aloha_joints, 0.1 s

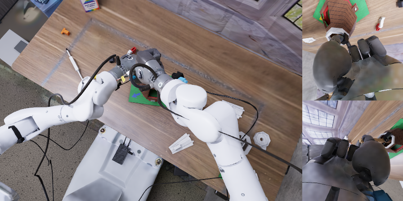R joints 14 -54 -59 -114 -70 48 10, 578 -10 326, 77 1 -64, -2 -100 -4, 12, tips -32 -156 234, -32 -175 235, -13 -152 139, 9 -147 136, 26 -157 126. L joints 32 24 47 -120 66 57 -52, 568 18 180, 14 -33 -93, 94 35 1, 13, tips -32 147 234, -33 169 234, -12 143 142, 9 141 144, 23 151 131. Camera 318 -134 956, 20 11 -97, 48 -88 0
[0.556, 0.412, 0.816, -2.089, 1.150, 1.000, -0.914, 0.14, -0.032, 0.147, 0.234, -0.033, 0.169, 0.234, -0.012, 0.143, 0.142, 0.009, 0.141, 0.144, 0.023, 0.151, 0.131, 0.236, -0.938, -1.026, -1.988, -1.220, 0.844, 0.179, 0.12, -0.032, -0.156, 0.234, -0.032, -0.175, 0.235, -0.013, -0.152, 0.139, 0.009, -0.147, 0.136, 0.026, -0.157, 0.126]

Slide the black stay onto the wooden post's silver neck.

[0.561, 0.411, 0.817, -2.087, 1.149, 0.998, -0.911, 0.00, -0.032, 0.147, 0.234, -0.033, 0.169, 0.234, -0.012, 0.144, 0.142, 0.009, 0.141, 0.144, 0.023, 0.151, 0.131, 0.236, -0.938, -1.026, -1.988, -1.220, 0.844, 0.179, 0.00, -0.032, -0.156, 0.234, -0.032, -0.174, 0.235, -0.013, -0.152, 0.139, 0.009, -0.147, 0.136, 0.026, -0.157, 0.126]
